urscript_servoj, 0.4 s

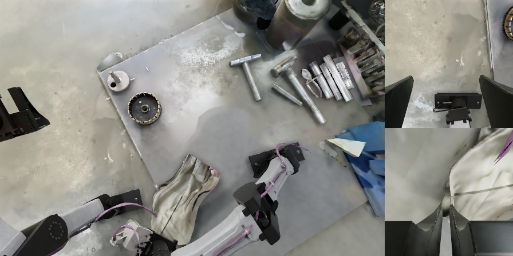R joints 107 139 141 -78 13 63, -138 155 122, 15 28 -95, 68 -72 -10, 9. L joints 11 88 114 -90 5 9, 281 378 308, 45 0 -89, 1 -100 0, 87. Camera 73 -3 784, 18 -5 -98, -27 -96 0
servoj([1.8598, 2.4314, 2.4565, -1.3635, 0.2280, 1.0972]) # right
rq_move(229) # right
servoj([0.1965, 1.5437, 1.9957, -1.5623, 0.0824, 0.1615]) # left
rq_move(0) # left

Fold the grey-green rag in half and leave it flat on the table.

servoj([1.8560, 2.4595, 2.4302, -1.3645, 0.2450, 1.0913]) # right
rq_move(255) # right
